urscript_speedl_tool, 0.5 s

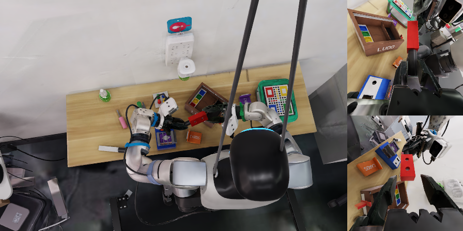R 123 1061 298, -93 38 1, -32 -81 48, 48. L 37 1076 267, 89 46 -3, 26 -56 -79, 17. Camera 1220, 0 96 27, 100 0 0

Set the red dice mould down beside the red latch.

speedl(in_tool([-0.001, -0.002, 0.021, 0.00, 0.00, 0.00]), a=5) # right
rq_move(101) # right
speedl(in_tool([0.000, 0.000, 0.000, 0.00, 0.00, 0.00]), a=5) # left
rq_move(255) # left
